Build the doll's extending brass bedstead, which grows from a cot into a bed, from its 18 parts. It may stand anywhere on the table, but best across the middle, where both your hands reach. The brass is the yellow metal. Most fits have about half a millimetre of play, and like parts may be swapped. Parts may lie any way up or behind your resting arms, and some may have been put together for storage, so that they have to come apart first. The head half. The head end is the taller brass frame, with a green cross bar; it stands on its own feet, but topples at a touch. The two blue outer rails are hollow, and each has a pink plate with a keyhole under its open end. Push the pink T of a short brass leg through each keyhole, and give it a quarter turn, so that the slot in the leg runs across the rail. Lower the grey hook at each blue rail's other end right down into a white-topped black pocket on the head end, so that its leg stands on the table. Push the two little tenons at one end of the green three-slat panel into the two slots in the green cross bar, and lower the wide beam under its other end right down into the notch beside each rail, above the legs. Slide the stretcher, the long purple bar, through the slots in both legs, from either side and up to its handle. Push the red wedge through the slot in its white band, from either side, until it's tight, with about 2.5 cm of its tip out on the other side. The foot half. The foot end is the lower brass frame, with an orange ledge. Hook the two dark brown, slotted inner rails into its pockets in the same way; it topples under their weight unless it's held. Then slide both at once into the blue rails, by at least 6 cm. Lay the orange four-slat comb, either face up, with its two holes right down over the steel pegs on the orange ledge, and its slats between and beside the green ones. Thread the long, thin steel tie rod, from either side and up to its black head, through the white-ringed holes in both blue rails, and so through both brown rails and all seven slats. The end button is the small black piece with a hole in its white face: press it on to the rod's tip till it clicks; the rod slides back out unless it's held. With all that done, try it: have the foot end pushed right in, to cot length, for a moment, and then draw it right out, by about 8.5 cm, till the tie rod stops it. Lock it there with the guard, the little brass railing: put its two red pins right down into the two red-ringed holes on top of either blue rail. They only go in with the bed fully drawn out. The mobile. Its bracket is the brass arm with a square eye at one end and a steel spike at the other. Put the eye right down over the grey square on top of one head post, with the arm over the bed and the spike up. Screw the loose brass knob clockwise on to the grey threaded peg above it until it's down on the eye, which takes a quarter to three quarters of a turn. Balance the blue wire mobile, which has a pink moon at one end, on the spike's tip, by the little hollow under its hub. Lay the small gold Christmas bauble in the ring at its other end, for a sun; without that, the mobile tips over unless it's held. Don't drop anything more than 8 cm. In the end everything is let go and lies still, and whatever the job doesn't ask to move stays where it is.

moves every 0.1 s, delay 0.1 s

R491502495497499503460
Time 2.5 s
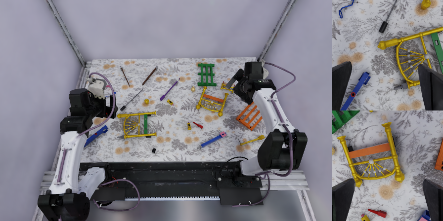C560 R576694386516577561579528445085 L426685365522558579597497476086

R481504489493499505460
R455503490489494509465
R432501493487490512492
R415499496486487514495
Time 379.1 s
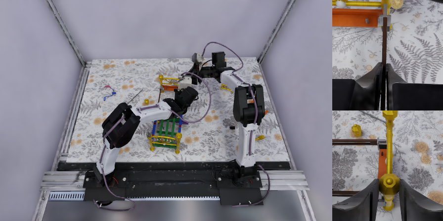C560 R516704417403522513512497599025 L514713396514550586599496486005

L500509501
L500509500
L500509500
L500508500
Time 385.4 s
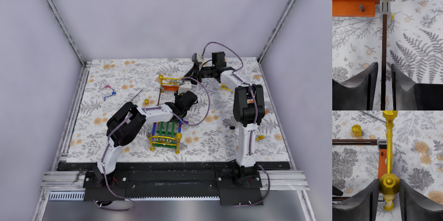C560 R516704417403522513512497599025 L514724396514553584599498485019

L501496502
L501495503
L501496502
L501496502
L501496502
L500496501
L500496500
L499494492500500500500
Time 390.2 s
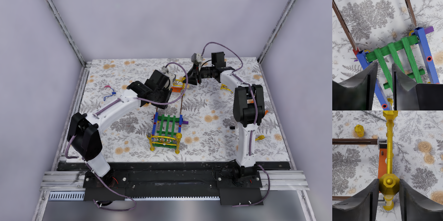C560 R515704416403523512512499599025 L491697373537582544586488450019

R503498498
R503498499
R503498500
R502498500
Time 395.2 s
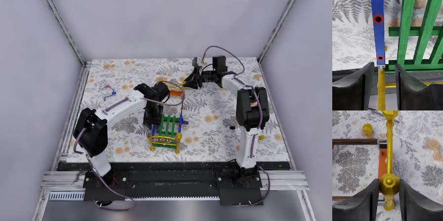C560 R516704410404523513513499599025 L478712349508600504599492488028

L492507488493500506500
L491507488493500506500
L492506489493500506500
L494504491495500504500
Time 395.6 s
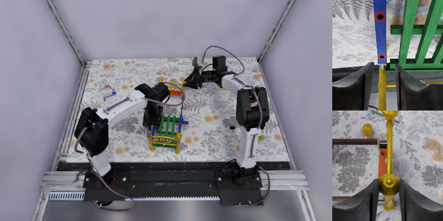C560 R516704410404523513513499599025 L476713347504600500599496488028

L496501495497500502500
L499498498
hold
L501498501
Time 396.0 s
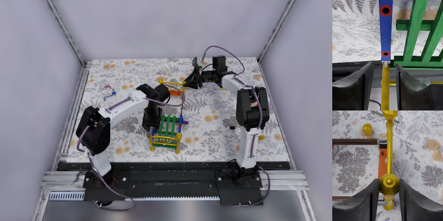C560 R516704410404523513513499599025 L475714346502600497599497488028

L501499502
L501499502
L501499502
L501499502
L501499502
L501499502
L501499502
L504503504503500498500
L508507507504500497500
L506514505503500498500
L504518502
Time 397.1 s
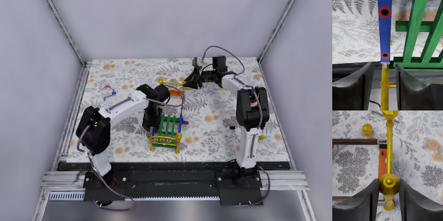C560 R516704410404523513513499599025 L476715346504600498599496488028

L502520499
L502517499
L502514500
L502512501501500500500
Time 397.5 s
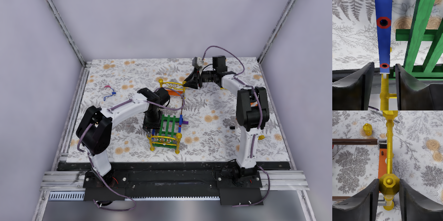C560 R516704410404523513513499599025 L476720346504600498599496488028

L501513500
L501512500
L501512499
L500511498499500501500
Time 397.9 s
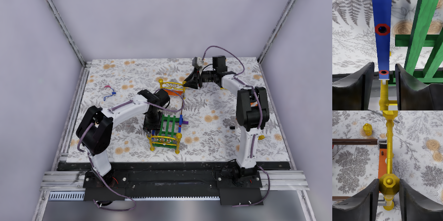C560 R516704410404523513513499599025 L476722345504600499599496488028

L499510498
L499509498
L499508498
L500507499
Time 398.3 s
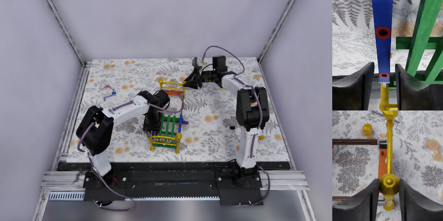C560 R516704410404523513513499599025 L476723345504600499599496488028

L500506499
L500506499
L500506499
L500506499
L500505499
L500503499
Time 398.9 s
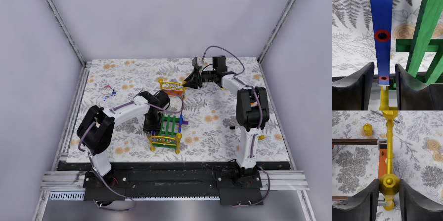C560 R516704410404523513513499599025 L476724345503600498599497488028

hold
hold
L500499500499500500472
L499499500499500500472
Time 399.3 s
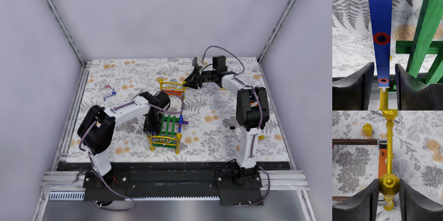C560 R516704410404523513513499599025 L476725345503600498599497488019

L499499500499500500481
L500499501500500500488
L500500501500500500488
L500499501500500500488
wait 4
R500500499
R499500497
R498500492
R498500486
